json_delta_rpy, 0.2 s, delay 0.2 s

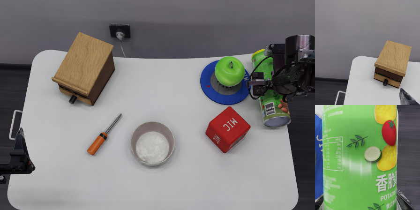R 454 -322 52, 38 1 -93, 2 -100 0, 67. L 249 300 228, 98 -1 -19, 0 -100 5, 87. Camera 7 0 865, 43 -2 -90, 0 -100 2

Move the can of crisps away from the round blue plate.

{"right": {"position": {"x": -22.8, "y": -1.9, "z": 30.0}, "rotation": {"roll": -0.3, "pitch": -0.1, "yaw": 7.8}, "grip": 0.64}}
